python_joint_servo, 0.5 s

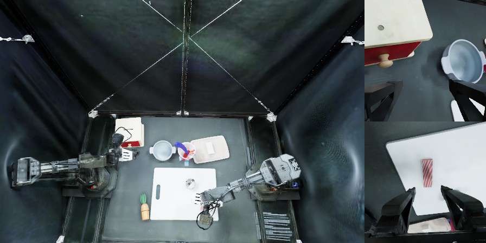R joints 17 8 22 0 59 -63, -106 -124 67, -1 -2 -100, 16 99 -2, 52. L joints 19 -43 69 39 30 -94, 138 269 111, 48 -46 -75, -20 -89 41, 62. Camera -211 20 1212, 44 -1 -90, 1 -100 2
right.servo_j([0.297, 0.146, 0.380, 0.008, 1.030, -1.097])
right.gripper.move(0.052)
left.servo_j([0.337, -0.757, 1.205, 0.677, 0.531, -1.643])
left.gripper.move(0.062)

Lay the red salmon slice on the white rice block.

right.servo_j([0.324, 0.170, 0.382, -0.004, 0.996, -1.064])
